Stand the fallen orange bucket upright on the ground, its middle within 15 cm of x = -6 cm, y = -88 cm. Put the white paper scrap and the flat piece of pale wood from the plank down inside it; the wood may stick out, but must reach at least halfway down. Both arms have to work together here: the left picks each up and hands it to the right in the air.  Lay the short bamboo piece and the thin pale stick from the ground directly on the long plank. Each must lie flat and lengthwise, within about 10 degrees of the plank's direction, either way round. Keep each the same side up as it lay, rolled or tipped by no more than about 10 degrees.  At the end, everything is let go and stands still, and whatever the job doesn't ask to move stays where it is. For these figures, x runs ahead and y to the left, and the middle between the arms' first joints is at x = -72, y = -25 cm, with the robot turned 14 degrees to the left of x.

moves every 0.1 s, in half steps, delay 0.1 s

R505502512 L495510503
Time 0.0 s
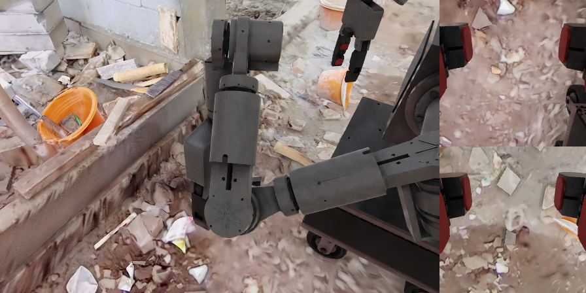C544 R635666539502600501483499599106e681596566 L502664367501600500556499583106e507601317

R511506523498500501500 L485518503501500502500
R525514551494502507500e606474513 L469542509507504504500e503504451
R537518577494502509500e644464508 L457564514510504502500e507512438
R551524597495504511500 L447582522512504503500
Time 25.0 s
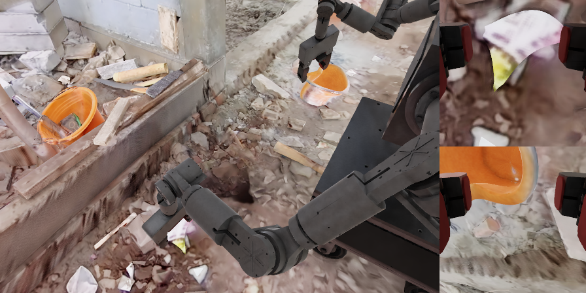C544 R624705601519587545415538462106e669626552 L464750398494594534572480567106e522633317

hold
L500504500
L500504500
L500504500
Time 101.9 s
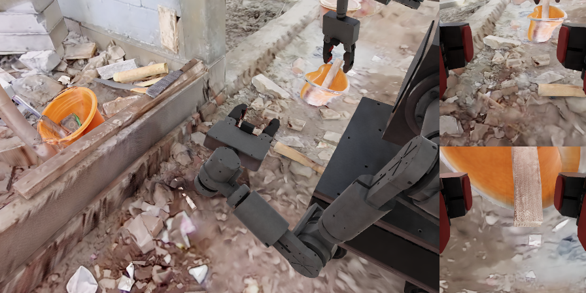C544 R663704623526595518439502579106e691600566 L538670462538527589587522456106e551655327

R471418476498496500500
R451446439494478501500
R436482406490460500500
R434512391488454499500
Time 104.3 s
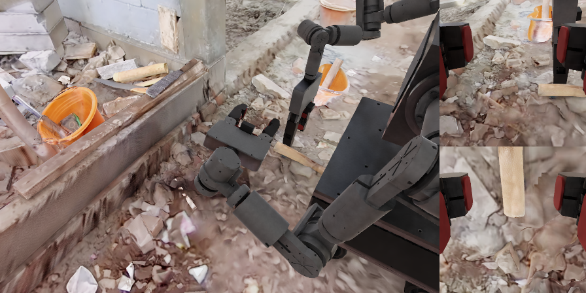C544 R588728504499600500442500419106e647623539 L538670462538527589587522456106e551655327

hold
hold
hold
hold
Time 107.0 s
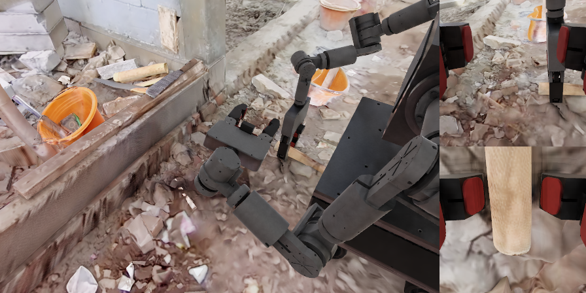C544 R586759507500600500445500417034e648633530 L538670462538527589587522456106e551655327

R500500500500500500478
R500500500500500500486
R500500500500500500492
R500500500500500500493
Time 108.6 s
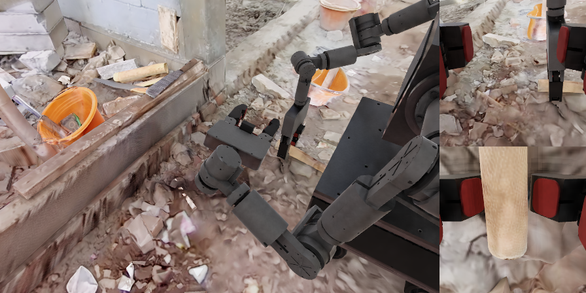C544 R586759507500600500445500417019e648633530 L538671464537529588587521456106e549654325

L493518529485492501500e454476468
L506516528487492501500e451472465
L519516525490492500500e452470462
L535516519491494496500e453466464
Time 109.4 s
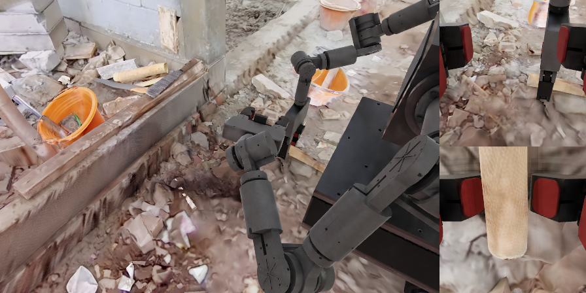C544 R586759507500600500445500417019e648633530 L551678472533540585592507462106e531643311

L526504496498500493500e488488489
L509502498e495494497
hold
hold
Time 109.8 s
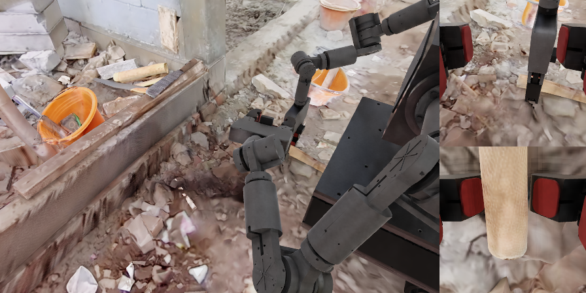C544 R586759507500600500445500417018e648633530 L554678471534540585592504462106e529640309

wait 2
R493490504
R486480509
R473460518
R461444526
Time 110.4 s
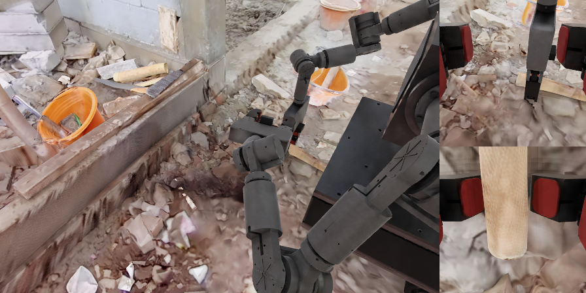C544 R583755509501600500445500417018e646631530 L554678471534540585592504462106e529640309

R453432526501506502494
R448428527501514502494
R447414516500548502494
R445402505501578504494
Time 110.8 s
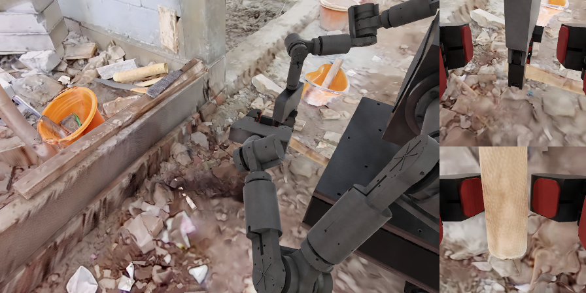C544 R573739514499600500431500428018e640623530 L554678471534540585592504462106e529640309

R466396488501584502494
R485394476498584500494
R492394473498586500494
R492392473498586500494
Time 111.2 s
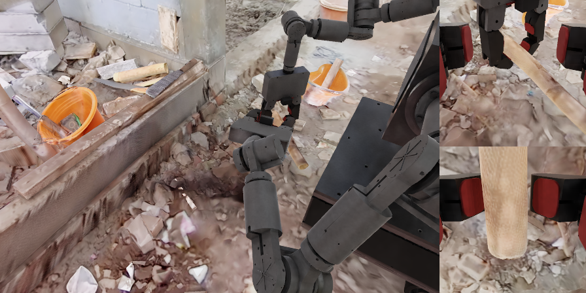C544 R568717510499600501401499486018e633615528 L554678471534540585592504462106e529640309

R493406476498574500494
R495418478500564500494
R497444485500542500494
R500470490499524498494
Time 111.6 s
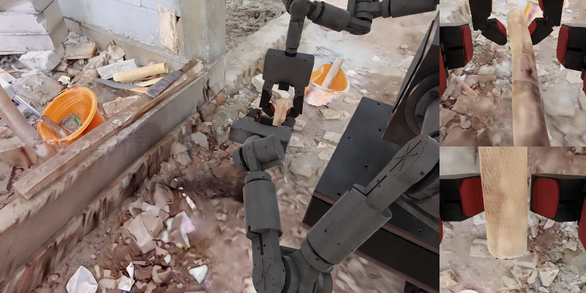C544 R566699505500600500405500532018e629609525 L554678471534540585592504462106e529640309

R499486496500512500494
hold
hold
hold
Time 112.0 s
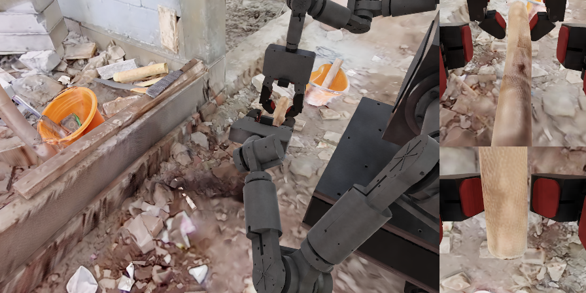C544 R566697504499600500407499537018e628608524 L554678471534540585592504462106e529641310

hold
L504510507
L508520516
L520542536502502500500
L529560552
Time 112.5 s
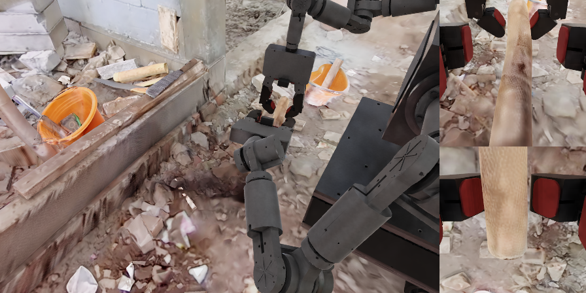C544 R566697504499600500407499537018e628608524 L555683476534540585592505462106e531643314

L529552558500502500500
L531540561
L521522548
L515512532e526518535
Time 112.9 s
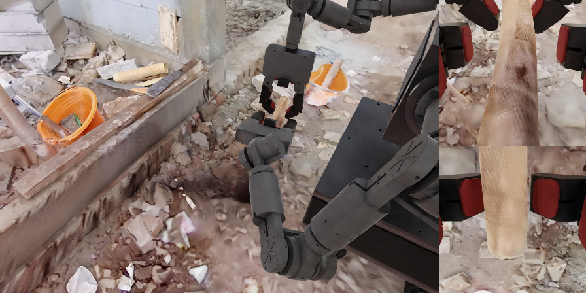C544 R566697504499600500407499537018e628608524 L562693487535540585592504460106e535647324

L506506516e520514519
L503500505
hold
hold
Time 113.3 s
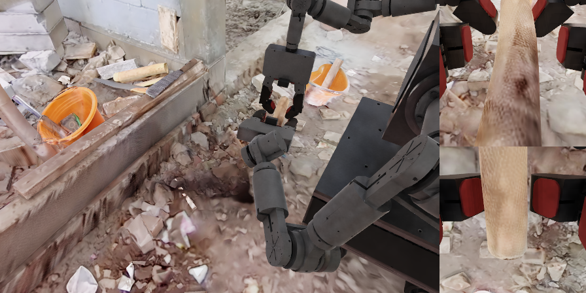C544 R566697504499600500407499537018e628608524 L562693489535540585592505460106e538649327

hold
L500502500500500500460
L500500500500500500460
L500500500500500500460
L500500500500500500460
R500500502500500500495 L500500500500500500460
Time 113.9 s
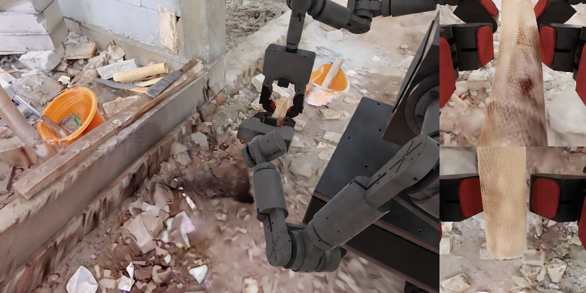C544 R565697503499600499407499536012e628608524 L562693489535540585592505460031e538649327

R501500504 L500500500500500500477
L500500500500500500478
L500500500500500500478
R501502504
R501502504
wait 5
R501500504
hold
R501500504500500498540
R501500504500500498540
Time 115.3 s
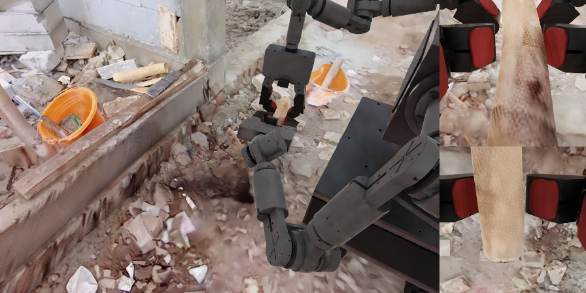C544 R566697503500600499407500537023e628608524 L563693489535540585592505460030e538649327

R501502504502500500540
R502502500500500500540 L500500498500500500481
R500500500500500500540 L500502498500500500485
R500500500500500500528 L500500500500500500487
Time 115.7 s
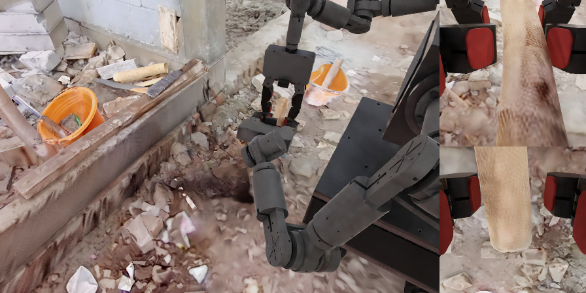C544 R566698504500600500407500537095e627608524 L562693489534540585592505460022e538649327

R500500500500500500514 L500500500500500500487
L500500500500500500487
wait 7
R500484500
R500470500
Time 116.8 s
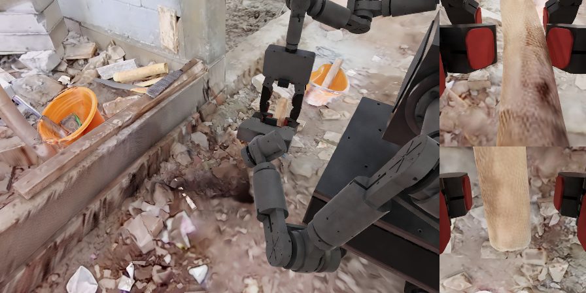C544 R566697504500600500407500537106e627607524 L562693489535540585592505460022e538649327

R505434505
R510406509
R544420541 L488496499500498500490
R579446575 L475492500500494500490e509506498
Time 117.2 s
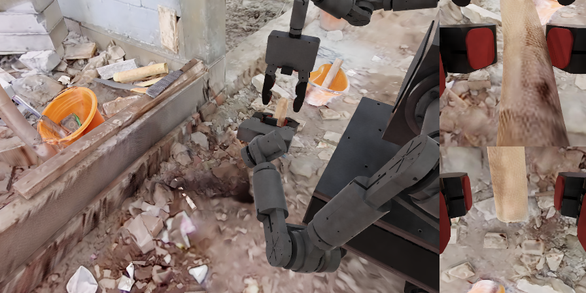C544 R569680508499600500407499536106e629601529 L562693489534540585592505461022e538649326

R585468584 L447486498500488500490e507506489
R578480576 L421478495500484500490
R555488554e549488559 L399472492498478500490
R533494533e537480542 L384466493500474500490
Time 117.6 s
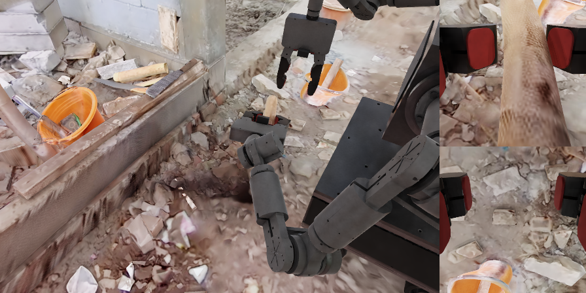C544 R586676524500600500407500537106e638601542 L546689488524540588596504472021e538649324

R515496514 L381466492500474502490
R503498503 L381466490500474502490
L381464490502474500490
L382464488500474500490
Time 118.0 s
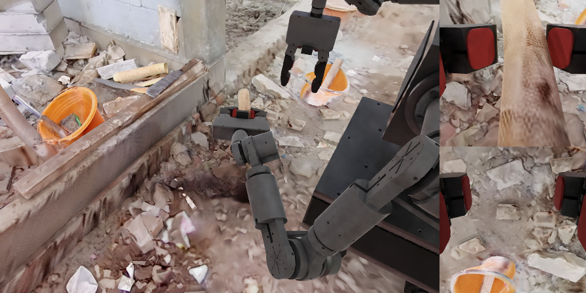C544 R588675525500600500407500537106e642599546 L520681486506540592600505492021e538649322

Re506484510 L382464488500474500490
Re508482510 L382464488502474500490
L380464485502474500490
L382466486500474500490
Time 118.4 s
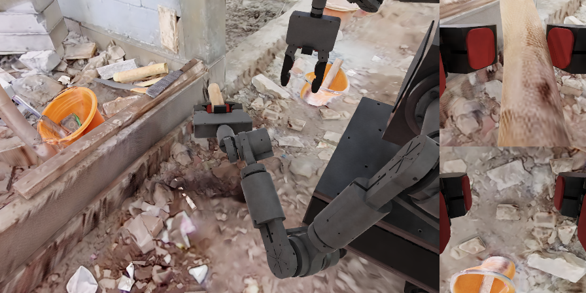C544 R588675525500600500407500536106e642598547 L494673483488539591599504511021e538649324

L380468485500474500490
L380468485500474500490
L380470485500474500490
Re506486508 L380470485500474500490
